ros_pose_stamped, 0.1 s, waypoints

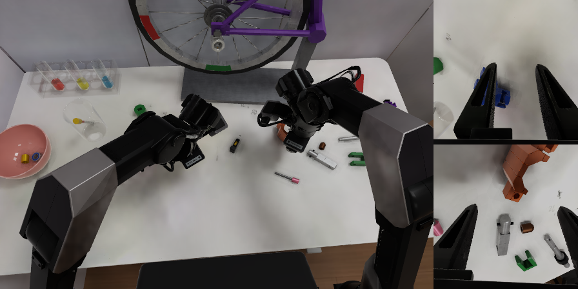R 388 -234 64, 21 -13 -97, 81 -54 25, 76. L 381 51 80, 45 -4 -89, -80 -46 -38, 40. Camera 87 -3 696, 42 -3 -91, -7 -100 0
right_pose: {position: {x: 0.3885, y: -0.2344, z: 0.0642}, orientation: {x: 0.875, y: 0.468, z: 0.063, w: 0.108}}
right_gripper: {position: 0.0763}
left_pose: {position: {x: 0.3812, y: 0.0512, z: 0.0802}, orientation: {x: -0.829, y: 0.510, z: -0.206, w: 0.105}}
left_gripper: {position: 0.0402}

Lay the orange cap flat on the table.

right_pose: {position: {x: 0.3980, y: -0.2130, z: 0.0562}, orientation: {x: 0.699, y: 0.672, z: -0.076, w: 0.233}}
right_gripper: {position: 0.0979}
left_pose: {position: {x: 0.3989, y: 0.1602, z: 0.1202}, orientation: {x: -0.663, y: 0.694, z: -0.101, w: 0.262}}
left_gripper: {position: 0.0470}
